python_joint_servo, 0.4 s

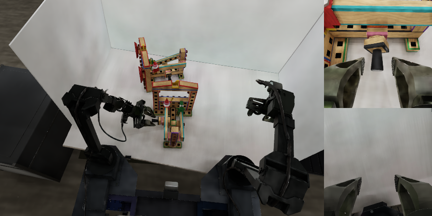R joints -21 -32 42 2 68 -2, 220 -359 253, 18 -6 -98, -33 -94 -1, 55. L joints -9 9 54 -74 47 -39, 241 100 99, 1 -70 -71, -100 -3 2, 41. Camera -197 31 996, 50 3 -87, 7 -100 1
right.servo_j([-0.365, -0.559, 0.729, 0.031, 1.190, -0.042])
right.gripper.move(0.055)
left.servo_j([-0.156, 0.166, 0.939, -1.285, 0.824, -0.689])
left.gripper.move(0.041)

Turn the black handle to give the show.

right.gripper.move(0.056)
left.servo_j([-0.042, 0.025, 0.918, -1.071, 0.910, -0.683])
